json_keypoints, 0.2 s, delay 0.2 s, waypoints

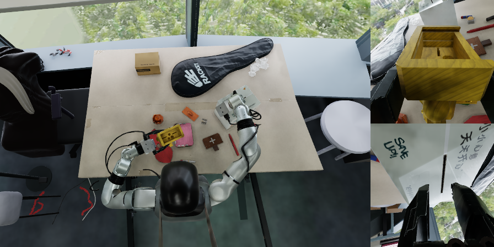R 392 -277 177, 34 -29 -89, 89 41 20, 24. L 250 66 163, 42 -89 -18, -87 -34 -35, 62. Camera 3 -15 1039, 33 -2 -94, -6 -100 0
{"right": {"points": [350.9, -241.4, 284.3, 372.5, -285.8, 172.7, 411.1, -267.8, 181.5]}, "left": {"points": [199.9, 173.1, 184.8, 214.7, 52.4, 148.9, 286.2, 80.4, 177.8]}}

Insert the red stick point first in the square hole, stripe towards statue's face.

{"right": {"points": [320.5, -239.2, 285.5, 358.9, -252.3, 170.4, 397.0, -239.3, 190.4]}, "left": {"points": [199.7, 172.7, 185.4, 232.4, 59.1, 156.5, 268.3, 73.2, 170.9]}}
